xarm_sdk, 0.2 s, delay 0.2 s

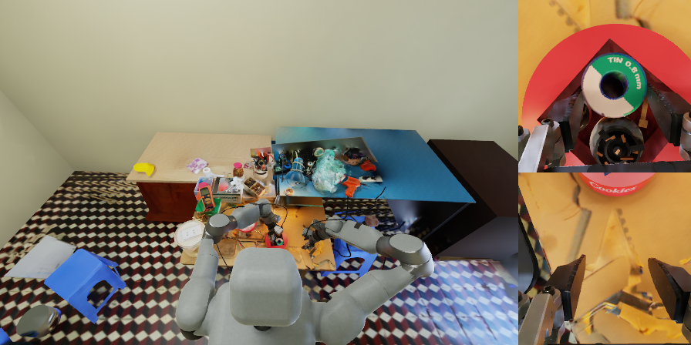R 442 -245 130, 12 32 -94, 94 -34 0, 55. L 496 -99 38, -25 -34 -91, -80 60 0, 51. Camera -114 9 1317, 69 2 -72, 4 -100 1
right.set_servo_cartesian([441.6, -245.3, 129.9, 180.0, -20.2, 69.9])
right.set_gripper_position(468)
left.set_servo_cartesian([496.1, -98.9, 37.7, 179.9, -24.8, -126.6])
left.set_gripper_position(434)

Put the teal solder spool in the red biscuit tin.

right.set_servo_cartesian([441.7, -245.5, 129.9, 180.0, -20.2, 69.9])
right.set_gripper_position(474)
left.set_servo_cartesian([496.1, -100.3, 37.9, 180.0, -24.9, -126.9])
left.set_gripper_position(551)
